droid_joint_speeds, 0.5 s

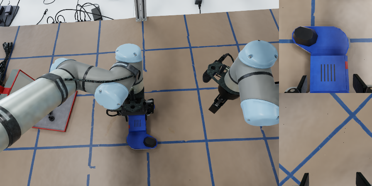R joints 85 -90 125 -125 -91 -51, 434 -283 122, 0 0 -100, 71 -71 0, 74. L joints -112 -112 -102 -74 84 158, 399 35 82, -34 0 -94, -1 100 1, 74. Camera 171 -12 823, 42 4 -91, -3 -100 -6

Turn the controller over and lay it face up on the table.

[0.00, 0.00, 0.00, 0.00, 0.00, 0.00, 0.16, -0.01, -0.04, -0.05, 0.09, 0.00, 0.01, 0.00]
